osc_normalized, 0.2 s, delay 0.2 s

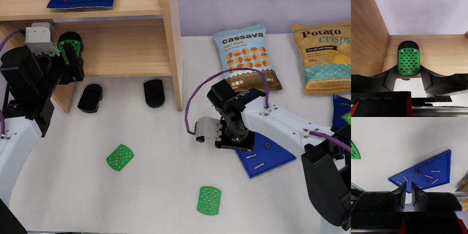R 305 -134 48, 3 3 -100, 99 -11 3, 14. L 471 342 250, 96 0 -28, 0 -100 1, 65. Camera -14 -12 852, 46 9 -88, 4 -100 -8

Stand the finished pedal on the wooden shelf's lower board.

[0.036, 0.009, 0.005, -0.004, 0.005, -0.231, 0.68, -0.003, 0.000, -0.009, 0.001, 0.090, 0.010, 0.45]
